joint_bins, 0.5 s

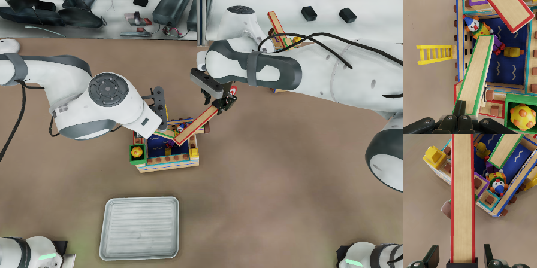R joints 43 36 -4 -86 19 117 -107, 500 -40 156, -19 16 -97, 68 74 -1, 57. L joints -59 -1 15 -140 31 147 14, 413 197 196, 33 6 -94, -93 -14 -34, 0. Camera 11 -1 904, 45 0 -89, 2 -100 1

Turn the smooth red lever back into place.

128 129 129 127 128 130 128 168 134 121 132 112 139 138 126 0
